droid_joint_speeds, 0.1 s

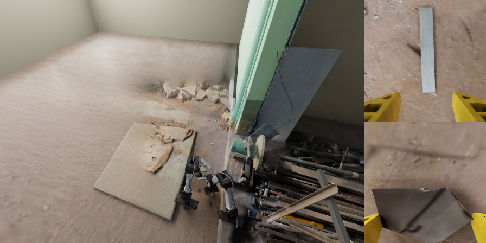R joints 43 125 53 -18 -2 9, 219 15 26, -1 3 -100, 57 -82 -3, 86. L joints 6 114 54 -21 24 71, 343 168 99, 18 -39 -90, -92 -39 -2, 48. Camera -610 5 1739, 68 26 -68, 36 -93 0

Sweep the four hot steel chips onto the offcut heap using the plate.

[0.00, 0.05, 0.00, 0.05, 0.00, 0.00, 0.26, 0.00, 0.00, 0.00, 0.00, 0.00, 0.00, 0.49]
